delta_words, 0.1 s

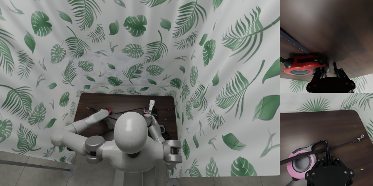R 173 1349 588, 32 70 64, 95 -22 -24, 12. L -350 1366 531, -31 90 30, -69 0 -73, 25. Camera 1388, 2 86 51, 100 -2 0

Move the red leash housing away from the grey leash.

R right 0 tipaway 0 close 12 L left 1 down 3 tipaway 0 close 4
